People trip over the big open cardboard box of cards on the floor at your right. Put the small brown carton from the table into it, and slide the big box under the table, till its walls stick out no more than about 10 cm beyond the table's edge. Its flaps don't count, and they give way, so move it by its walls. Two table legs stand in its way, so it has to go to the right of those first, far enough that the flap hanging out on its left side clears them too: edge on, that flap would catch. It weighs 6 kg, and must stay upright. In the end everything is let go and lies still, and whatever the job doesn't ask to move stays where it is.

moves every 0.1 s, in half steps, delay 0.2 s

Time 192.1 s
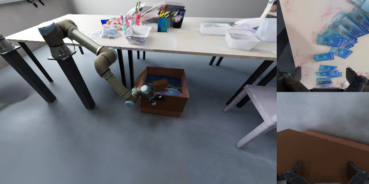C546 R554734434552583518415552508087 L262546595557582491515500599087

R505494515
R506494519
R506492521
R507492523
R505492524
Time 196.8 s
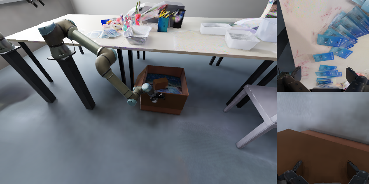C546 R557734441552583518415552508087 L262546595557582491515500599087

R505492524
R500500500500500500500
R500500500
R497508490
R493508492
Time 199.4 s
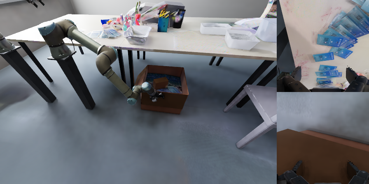C546 R556734444552584518415551508087 L262546595557582491515500599087

R497506490
R498504492
hold
hold
hold
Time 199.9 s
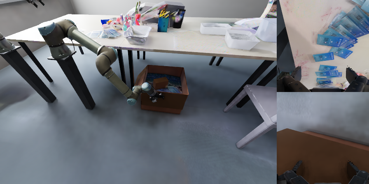C546 R556735443552584518415551508087 L262546595557582491515500599087

hold
R504496505499498498500
R503496510
R504494511
R502494514
R505492511
R504494511
R505494515
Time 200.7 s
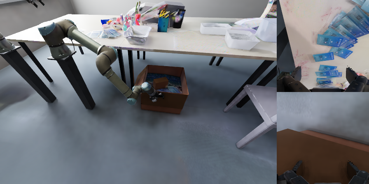C546 R556734444552583518415552508087 L262546595557582491515500599087

R505494517
R506492519
R505492522
R505490524
R506492525
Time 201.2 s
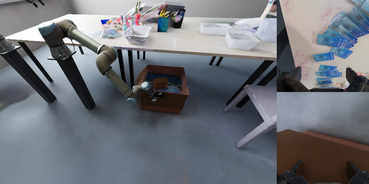C546 R556733444552584517415552508087 L262546595557582491515500599087

R506492525
R506494525
R506494525
R506494525
R500500500500500500500
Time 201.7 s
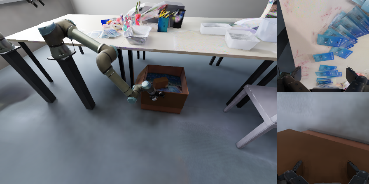C546 R556732445552583517415552508088 L262546595557582491515500599087

R500500500
R503502495
R503502497
R498506499
R496504499
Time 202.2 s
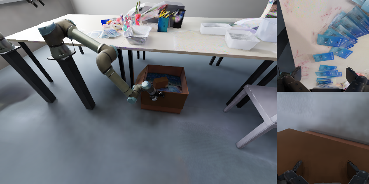C546 R556732445553583517415552508087 L262546595557582491515500599087

R496504501
hold
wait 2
R502498506502498499500
R503498510502496499500
R502498512
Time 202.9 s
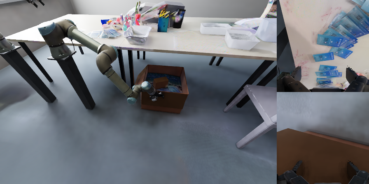C546 R556733445553583517415552508087 L262546595557582491515500599087

R499498511
R499500511
R504494511
R504494513
R501496516
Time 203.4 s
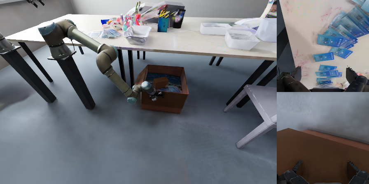C546 R556732446552583518415552507087 L262546595557582491515500599087

R501496518
R502494520
R505494524
R506494525
R506494525
